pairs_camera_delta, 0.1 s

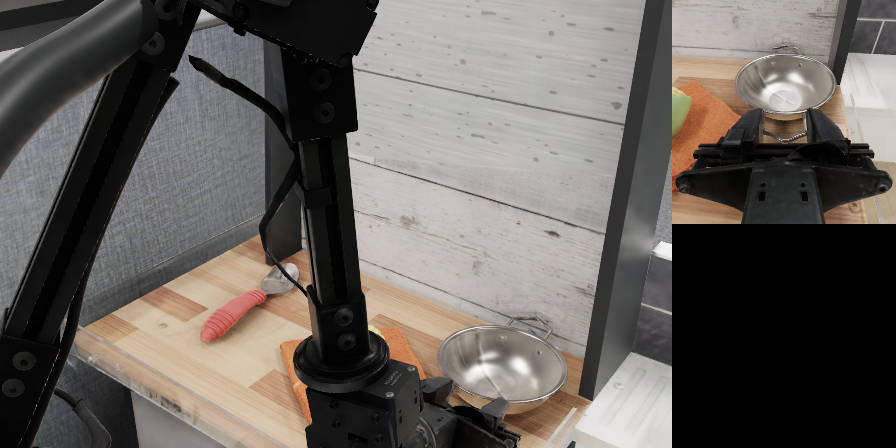R 92 129 565, 51 -5 86, 84 24 -48, 36. Camera 403, 0 -89 -45

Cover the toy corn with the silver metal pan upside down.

position x=-1 y=-11 z=-9 rotation rx=-0.1 ry=-0.2 rz=+1.1 grip=-15
